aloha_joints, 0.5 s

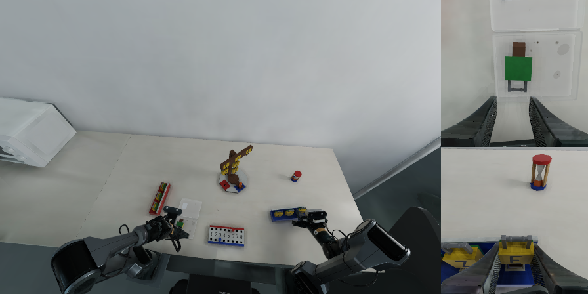R joints -49 110 -15 -61 -58 2, 284 -375 48, 84 20 -51, 20 -98 -5, 33. L joints -33 73 -13 7 28 -37, 126 229 46, 17 0 -98, -13 -99 -2, 40. Camera -56 18 917, 63 4 -78, 10 -100 2
[-0.574, 1.281, -0.227, 0.118, 0.493, -0.644, 0.40, -0.851, 1.918, -0.259, -1.065, -1.013, 0.037, 0.34]

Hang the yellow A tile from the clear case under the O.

[-0.547, 1.409, -0.230, 0.087, 0.377, -0.587, 0.40, -0.851, 1.918, -0.259, -1.065, -1.014, 0.037, 0.23]
